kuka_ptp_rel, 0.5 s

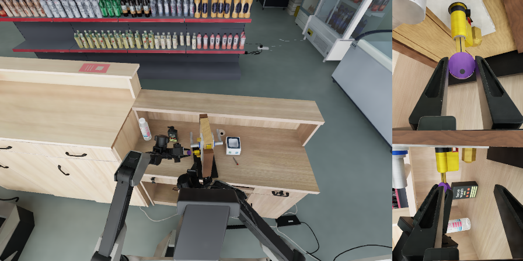R joints 57 148 -80 -51 -66 98, 410 17 164, 95 -20 -25, -27 -9 -96, 47. L joints -16 141 -90 -20 -46 64, 497 60 175, 32 -87 -38, -86 -10 -50, 25. Camera -59 5 1013, 65 1 -76, 1 -100 0

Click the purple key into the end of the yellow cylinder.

R: GRIP(47.2)
L: PTP_REL {A1 -1.65, A2 0.34, A3 -0.02, A4 -2.63, A5 2.14, A6 -1.15}
L: GRIP(0.0)
